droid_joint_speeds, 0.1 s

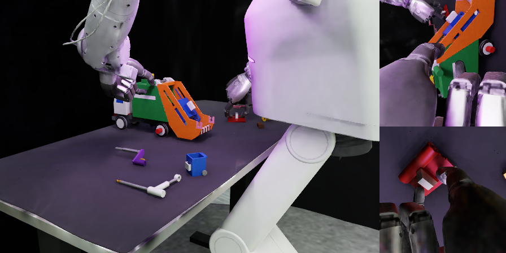R joints 106 -59 -59 111 -130 2 -25, 365 -284 24, 18 -31 -93, -86 -50 0, 30, tips -40 -75 199, -36 -111 198, -18 -75 99, 1 -78 91, 19 -87 80. L joints 120 -50 -57 89 -21 22 7, 433 157 183, -39 -81 -44, 74 1 -67, 27, tips -43 78 196, -41 112 197, -17 75 101, 3 76 93, 21 82 84. Camera -227 922 338, 54 -80 -26, -83 -56 0

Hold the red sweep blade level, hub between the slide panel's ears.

[0.00, 0.01, 0.01, 0.00, 0.01, 0.00, 0.00, 0.66, 0.000, 0.000, 0.000, 0.000, 0.000, 0.000, 0.000, 0.000, 0.000, 0.000, 0.000, 0.000, 0.000, 0.000, 0.000, 0.00, 0.00, 0.00, 0.00, 0.00, 0.00, 0.00, 0.70, 0.000, 0.000, 0.000, 0.000, 0.000, 0.000, 0.000, 0.000, 0.000, 0.000, 0.000, 0.000, 0.000, 0.000, 0.000]
